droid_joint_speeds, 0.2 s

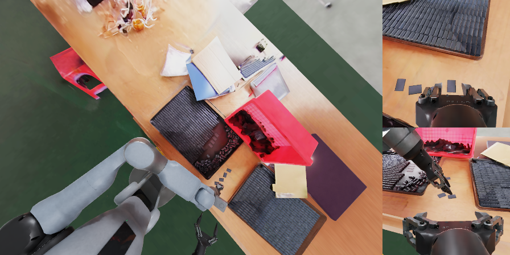R joints -117 70 69 135 26 -29 -29, 299 -329 105, 78 22 -59, 26 -96 -1, 103. L joints 159 91 -104 -78 -98 37 -18, 453 -290 43, 21 -51 -83, -93 -38 0, 44. Camera 516 109 829, 7 6 -100, 76 -65 1

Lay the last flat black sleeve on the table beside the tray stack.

[0.00, 0.00, 0.00, 0.00, 0.00, 0.00, 0.00, 0.00, -0.37, -0.24, 0.13, -0.28, -0.26, -0.04, 0.10, 0.57]
